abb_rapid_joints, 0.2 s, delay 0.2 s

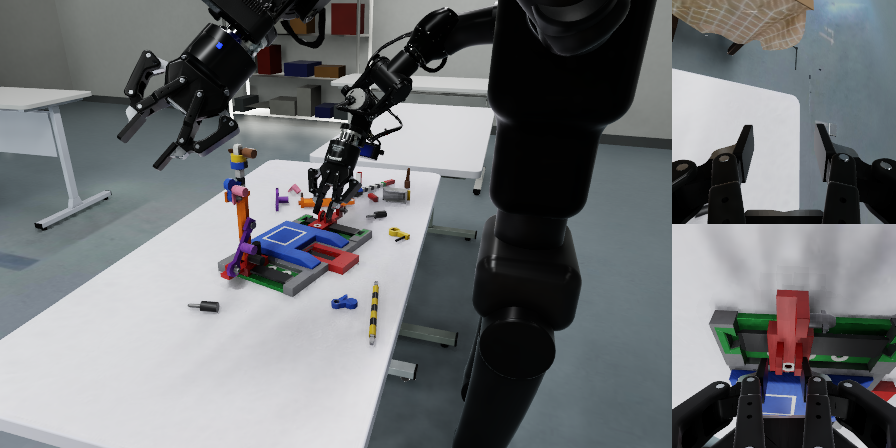R joints 76 -7 -30 48 78 -8 -31, 441 -45 49, 14 50 -85, -98 18 -6, 31. L joints -135 19 90 -91 -82 24 9, 445 474 323, 44 59 -67, 79 10 60, 49. Camera 28 912 470, 34 -85 -40, -93 -37 0
T_ROB_R: MoveAbsJ [76.2,-6.7,-30.1,47.9,78.2,-7.6,-31.3], vmax, fine, tool0;
T_ROB_R: g_MoveTo 31.4;
T_ROB_L: MoveAbsJ [-134.8,18.8,90.0,-91.1,-82.1,24.3,8.5], vmax, fine, tool0;
T_ROB_L: g_MoveTo 48.8;

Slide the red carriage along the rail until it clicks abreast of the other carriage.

T_ROB_R: MoveAbsJ [75.7,-5.5,-30.3,44.5,77.8,-7.0,-32.7], vmax, fine, tool0;
T_ROB_R: g_MoveTo 30.9;
T_ROB_L: g_MoveTo 49.7;
